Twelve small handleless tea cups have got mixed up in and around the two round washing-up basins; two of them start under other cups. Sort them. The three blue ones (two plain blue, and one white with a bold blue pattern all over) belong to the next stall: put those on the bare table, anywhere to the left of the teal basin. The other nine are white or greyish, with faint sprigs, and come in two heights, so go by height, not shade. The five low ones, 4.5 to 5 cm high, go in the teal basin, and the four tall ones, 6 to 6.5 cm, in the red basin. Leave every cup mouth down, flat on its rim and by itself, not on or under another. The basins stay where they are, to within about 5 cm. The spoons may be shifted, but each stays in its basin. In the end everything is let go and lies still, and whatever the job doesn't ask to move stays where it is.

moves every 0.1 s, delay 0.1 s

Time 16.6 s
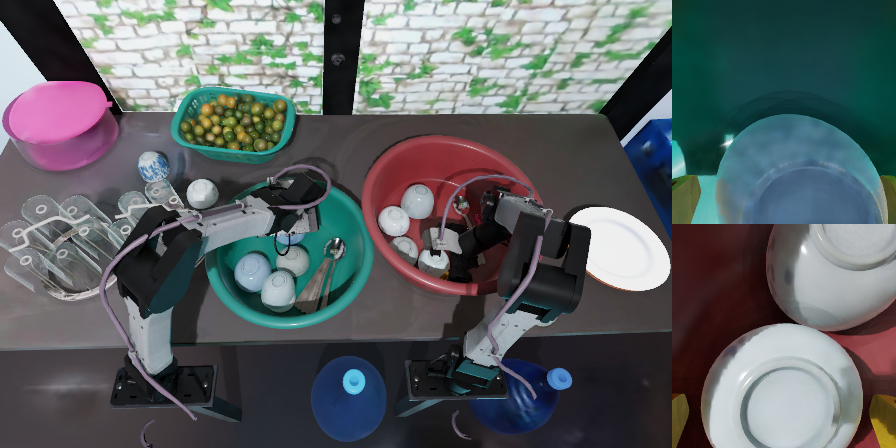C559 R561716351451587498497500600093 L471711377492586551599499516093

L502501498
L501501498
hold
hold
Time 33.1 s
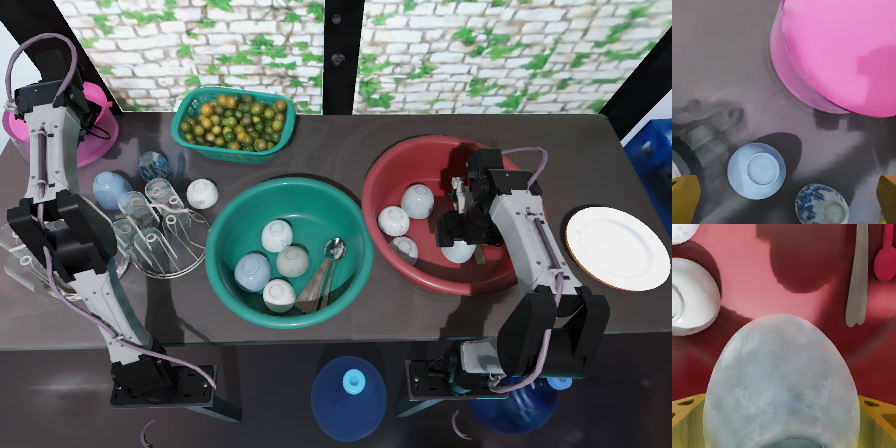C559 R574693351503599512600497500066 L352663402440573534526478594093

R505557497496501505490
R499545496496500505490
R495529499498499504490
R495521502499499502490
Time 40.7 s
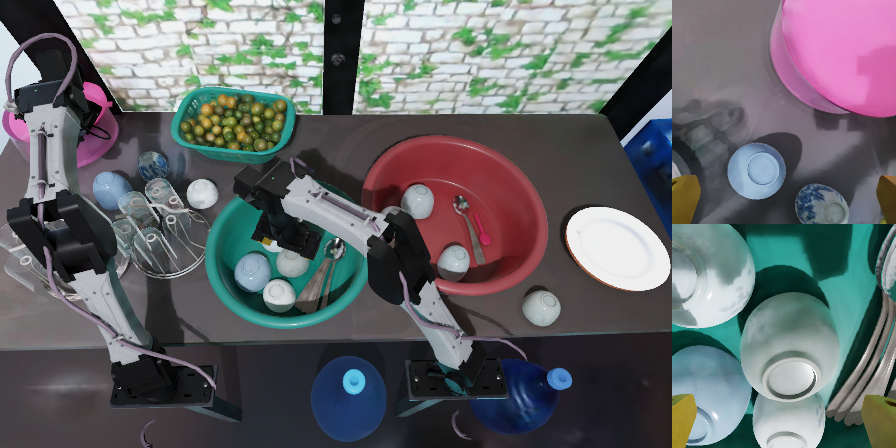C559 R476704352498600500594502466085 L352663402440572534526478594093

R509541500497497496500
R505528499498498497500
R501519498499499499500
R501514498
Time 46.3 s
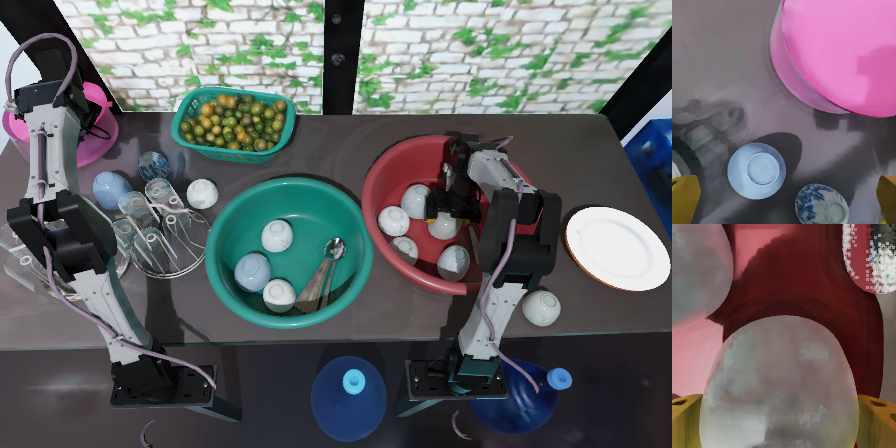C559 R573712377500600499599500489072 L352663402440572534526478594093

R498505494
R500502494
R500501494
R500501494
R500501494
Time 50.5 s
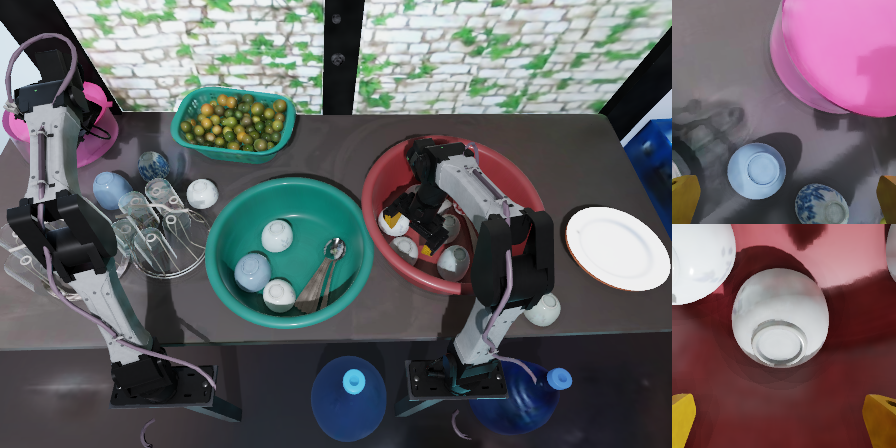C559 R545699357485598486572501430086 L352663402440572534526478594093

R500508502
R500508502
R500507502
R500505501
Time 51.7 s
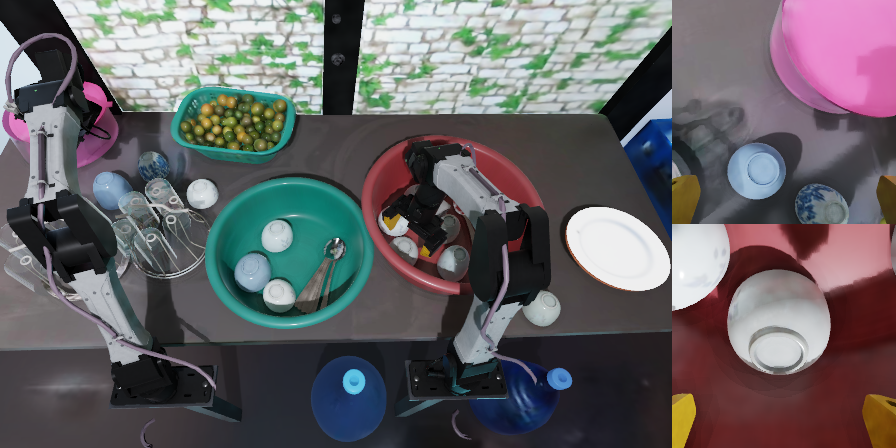C559 R544702358485598486571501430086 L352663402440572534526478594093

R502536495497500499500
R502538494496500499500
R501528496498500499500
R501519498
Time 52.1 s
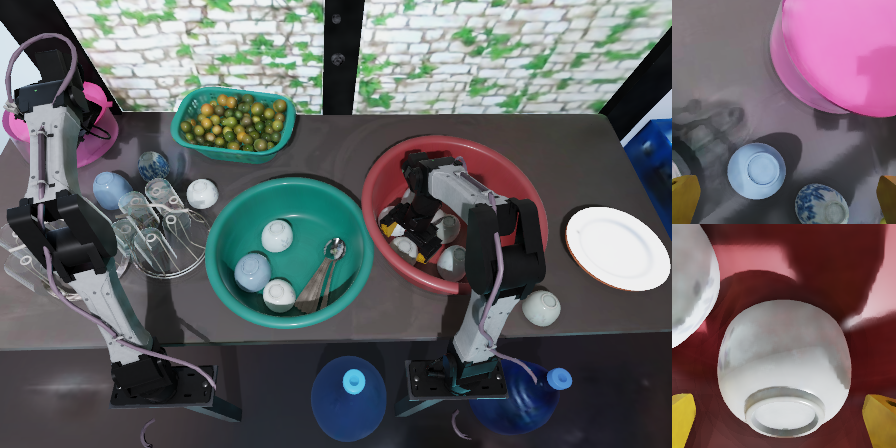C559 R544714358485598484571500430086 L352663402440572534526478594093

R501509498
R501504498
R501502497
R501502498
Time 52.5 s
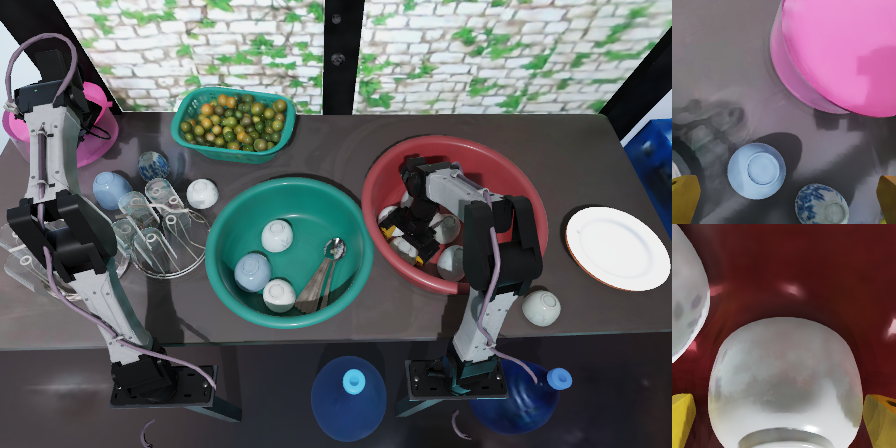C559 R544716358485598484571500430086 L352663402440572534526478594093

R501502498
R501502498
R501501498
R501501498
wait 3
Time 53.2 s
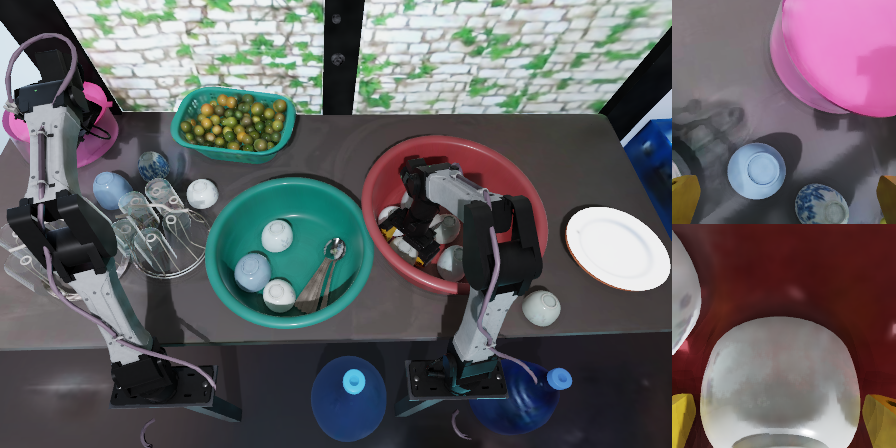C559 R545716357485598484571499430086 L352663402440572534526478594093

hold
R500500500501500500463
R500500500501500500463
R500499500501500500477
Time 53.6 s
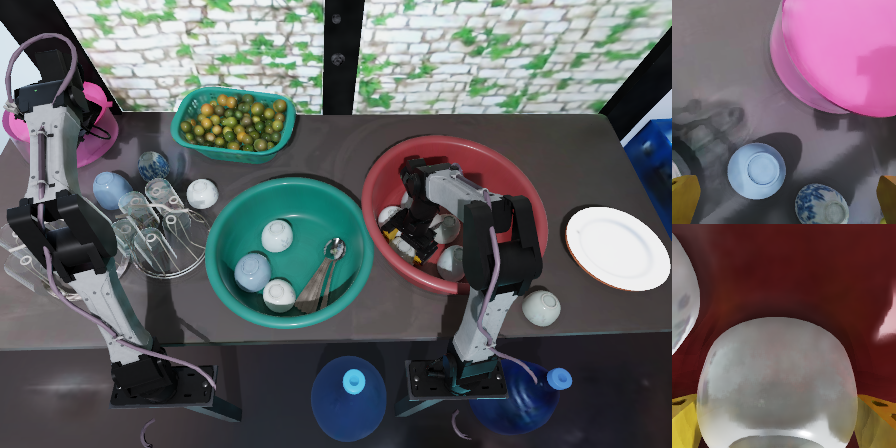C559 R545717357485598484571499430073 L352663402440572534526478594093

R500499500501500500477
R499499500501500501477
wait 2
R499483504503500501490
R498466508505500501490
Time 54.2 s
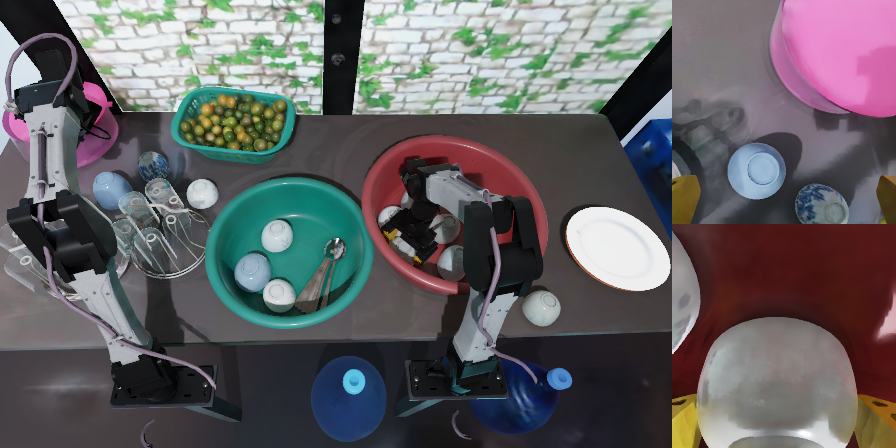C559 R545716357485598484571500430072 L352663402440572534526478594093

R498445508506500501490
R497428512508500502490
R497415512509500502490
R498409509508500502490
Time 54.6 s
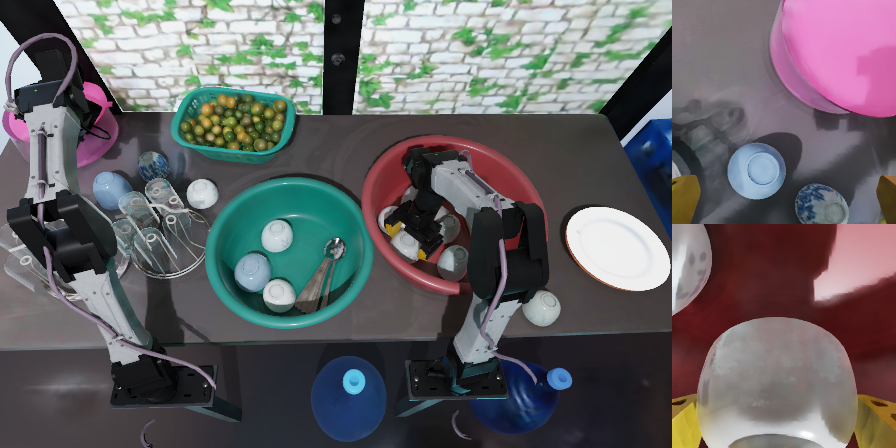C559 R545700356485597482571498430072 L352663402440572534526478594093

R488412508514492505490
R477417508521483508490
R471433509525466506490
R466447510527452502490
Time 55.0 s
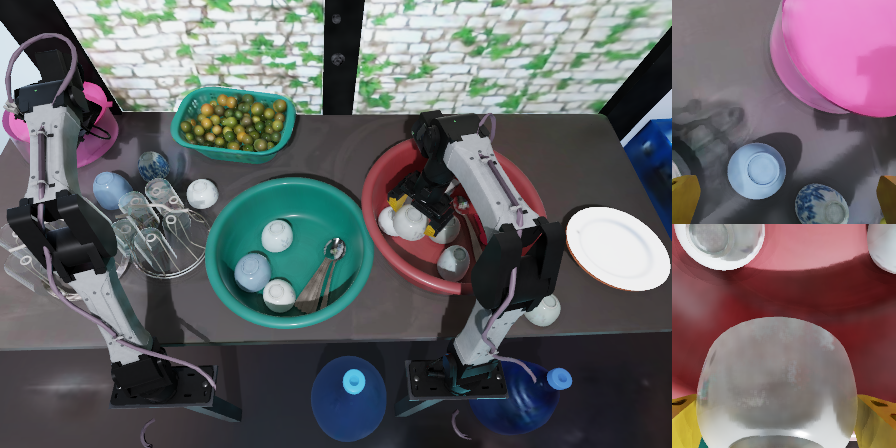C559 R541675359483598495579511439072 L352663402440572534526478594093

R467469509523442498490
R469483508518438493490
R471487510518435491490
R472489511518434489490
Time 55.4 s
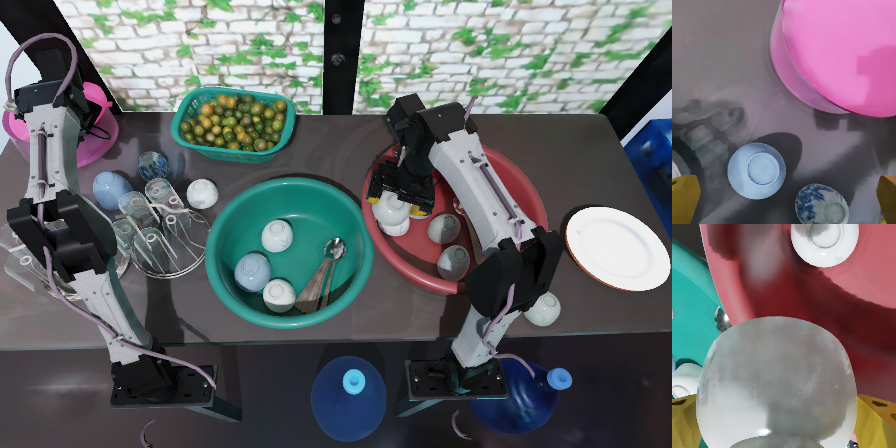C559 R529669362485599504599515495072 L352663402440572534526478594093

R474489509517433488490
R475488509517432488490
R475491509516432487490
R475493509515432485490
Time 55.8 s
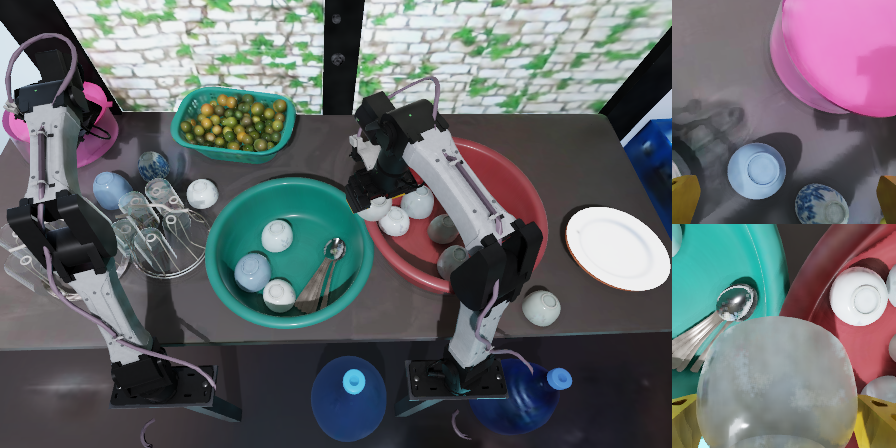C559 R519668364491599510582502558072 L352663402440572534526478594093

R474494509515432484490
R473495510514432483490
R473496510513432482490
R472498510512432481490
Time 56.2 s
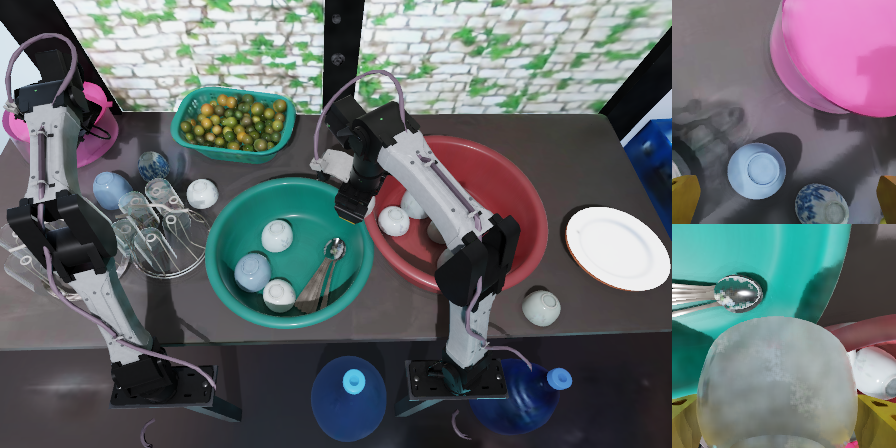C559 R510669366497599516528485595072 L352663402440572534526478594093

R471502509510432480490
R469504509509433479490
R464513510507433479490
R459520510506434477490
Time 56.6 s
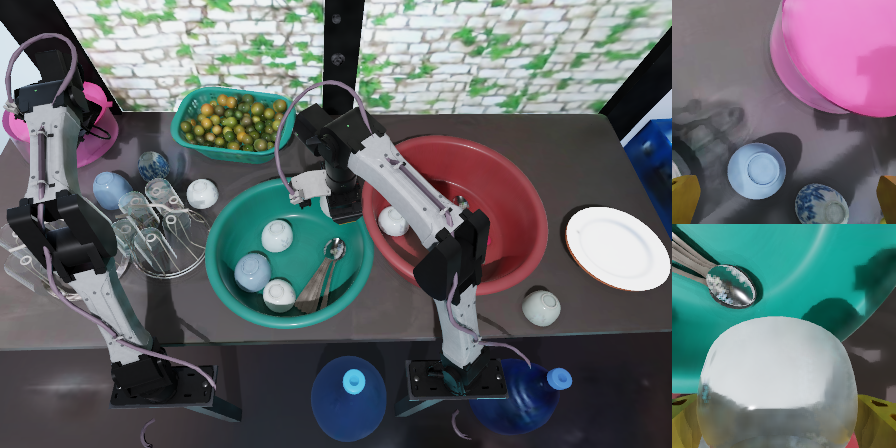C559 R499674368503598522462481590072 L352663402440572534526478594093

R459535508501449482490
R460546505497465487490
R472552504495482492490
R481553503496491495490
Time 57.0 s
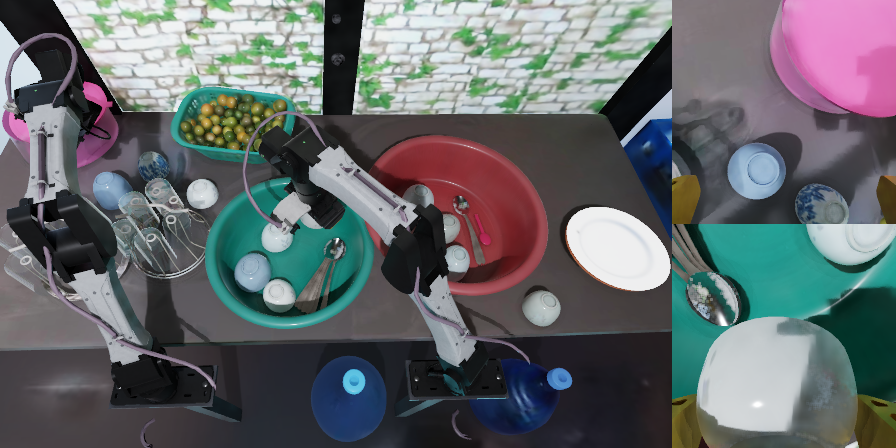C559 R487691369509598519427494568072 L352663402440572534526478594093

R494546502497496495490
R503544500496498493490
R504529500497498495490
R503515500498498496490
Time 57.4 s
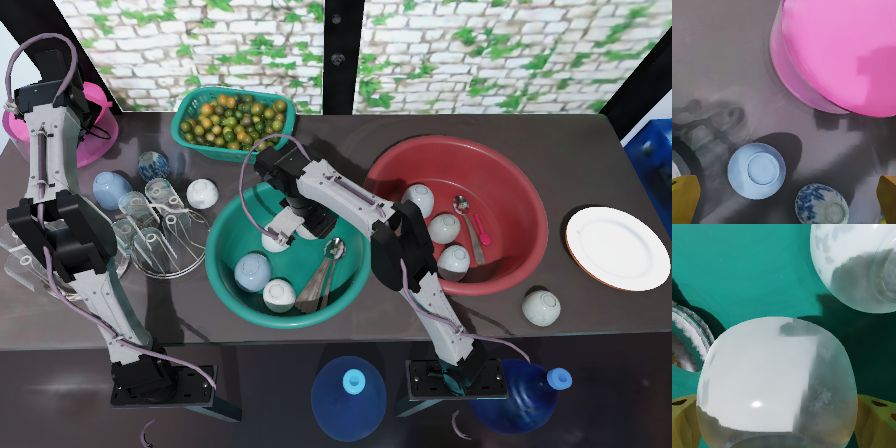C559 R486705370513598516426498567072 L352663402440572534526478594093

R501503500500497498490
R499501501500497499490
hold
hold
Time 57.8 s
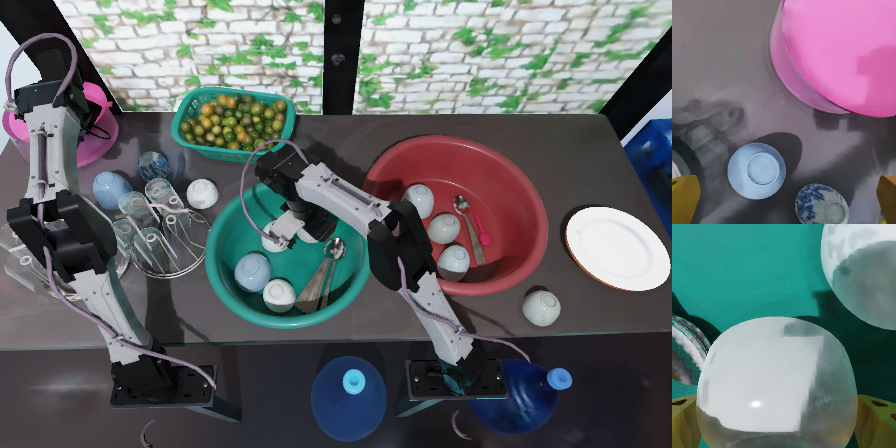C559 R486706370513598516425499567072 L352663402440572534526478594093

hold
R503502502
R507504504502499501490
R507511502
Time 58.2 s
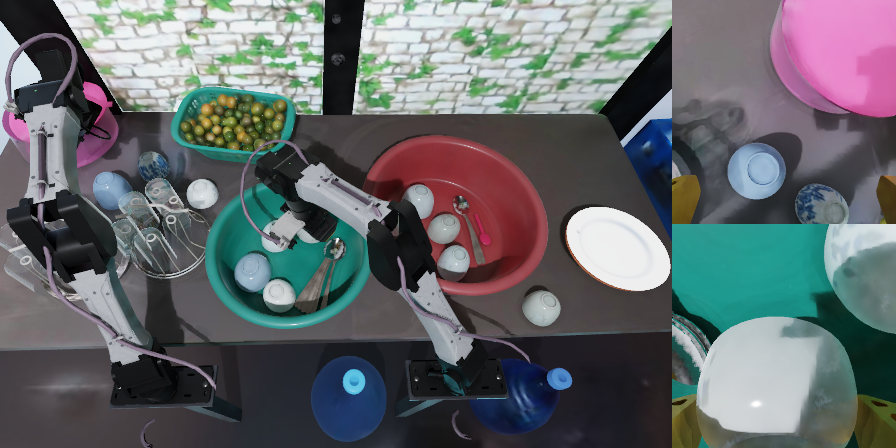C559 R485708370513598517424499565072 L352663402440572534526478594093

R509512501
R506509502501501500490
R506512502500501499490
R505507502500501500504
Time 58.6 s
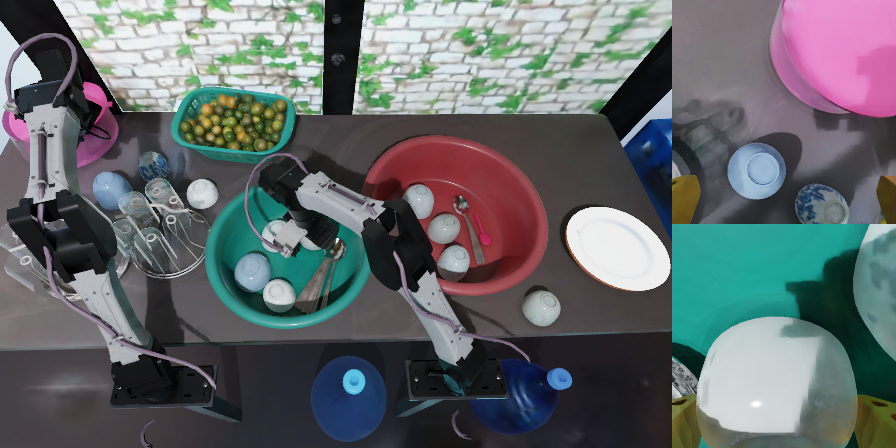C559 R487716369514598515423501564072 L352663402440572534526478594093

R505505502
R505503501
R505503501
R506503501
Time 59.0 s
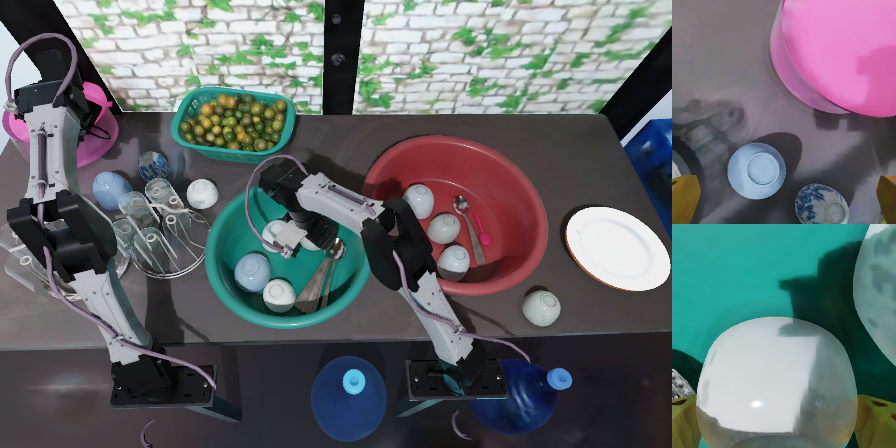C559 R487716370514598516423501564073 L352663402440572534526478594093

R505503501500501499516 L506484498502501502500
R505503501500501499516 L512467495504501504500
R504501501500501499509 L532472483493510504500
L549478472483518505500
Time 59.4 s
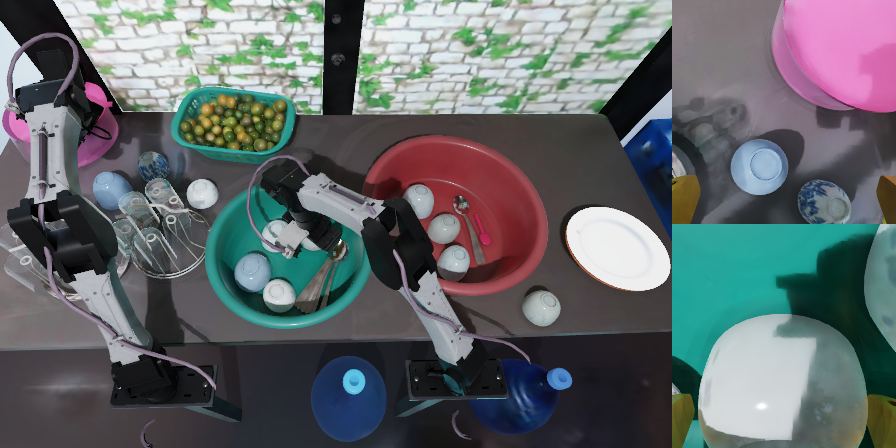C559 R488717370515598515424501565087 L356661400441574533529481594093

R498477502502500502500 L564483465473530506500
R495456504504500505500 L570491462466539506500
R496435506505501506500 L569497465464547506500
R495418508507501507500 L566500467463552505500
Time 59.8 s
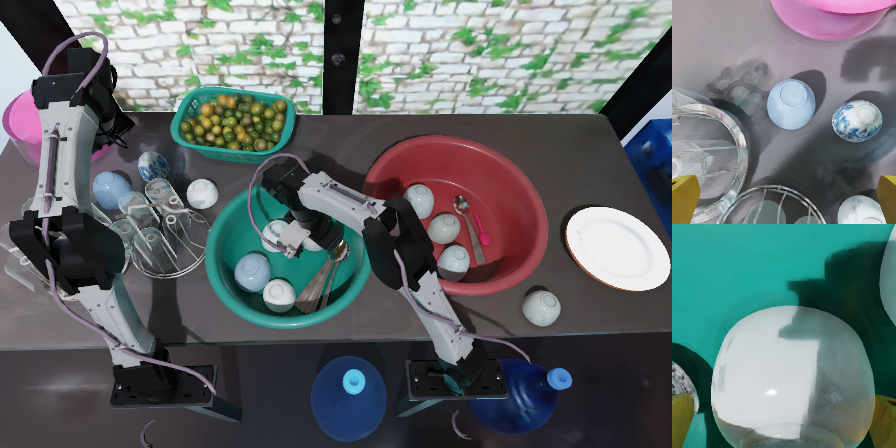C559 R489712369517598513424505565087 L379656386448581528560512579093

R502407508509515514500 L563503468465555504500
R509406508511530519500 L562506469468558504500
R519424505510545521500 L561509469471561503500
R522442503508555521500 L560511467472563503500
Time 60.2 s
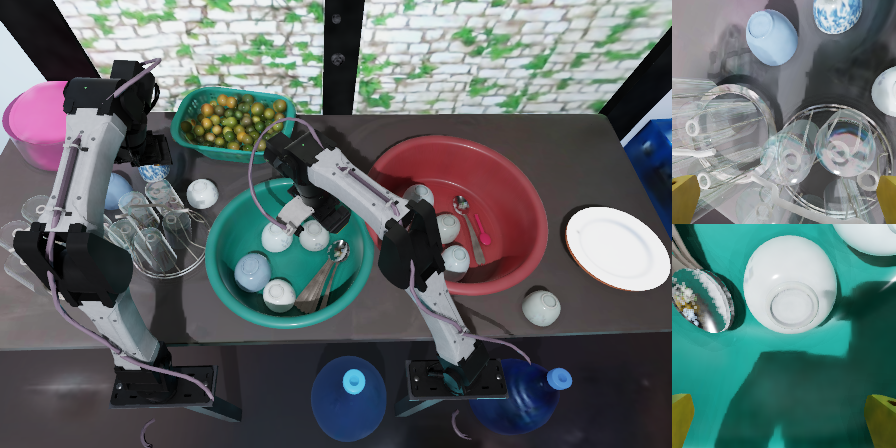C559 R494688372511598519439492579087 L399658375459588525590535525093

R521458499504560521500 L560514467474564502500
R519469497502563521500 L560518468475564501500
R517474497500565521500 L561524467474564499500
R516475496500566521500 L562528465472564498500
